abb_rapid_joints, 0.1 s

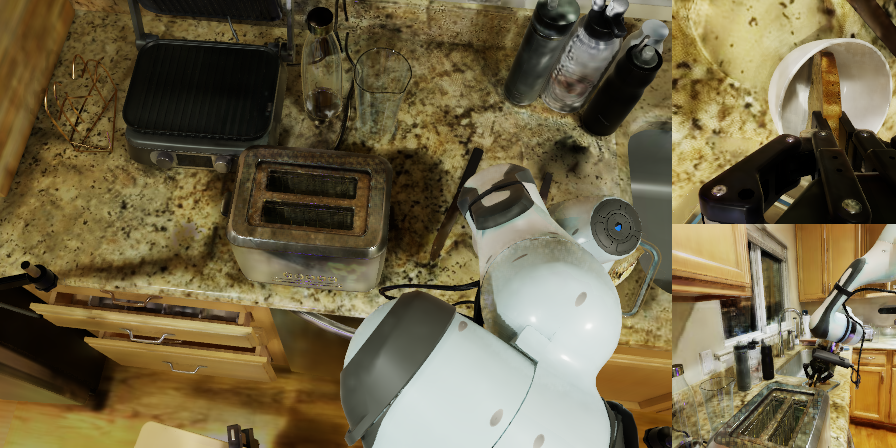R joints -41 22 18 -127 26 161 15, 568 -207 81, 32 15 -94, 84 42 35, 11. Camera 93 -14 1056, 40 11 -91, 26 -97 0
MoveAbsJ [-40.9,21.9,18.4,-126.8,26.4,160.9,14.7], vmax, fine, tool0;
g_MoveTo 10.7;

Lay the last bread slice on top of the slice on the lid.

MoveAbsJ [-40.7,20.2,17.9,-127.3,25.5,159.3,15.6], vmax, fine, tool0;
g_MoveTo 0.3;
